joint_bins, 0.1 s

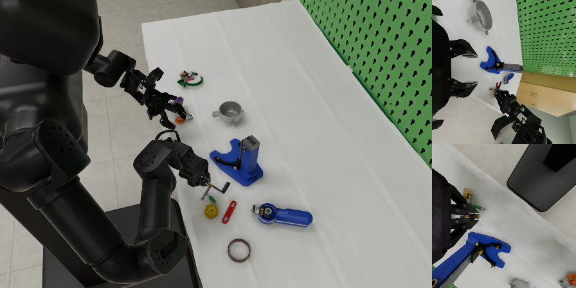R joints -31 -37 81 -120 68 40 79, 349 -65 73, 37 3 -93, 69 66 30, 5. L joints 43 51 -5 -124 32 5 -17, 307 167 122, 60 -70 -39, -72 -68 12, 59. Camera 242 -662 1050, 14 60 -79, 97 -23 0

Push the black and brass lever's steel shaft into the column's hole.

124 126 127 126 121 115 120 0 128 128 128 128 128 128 128 147
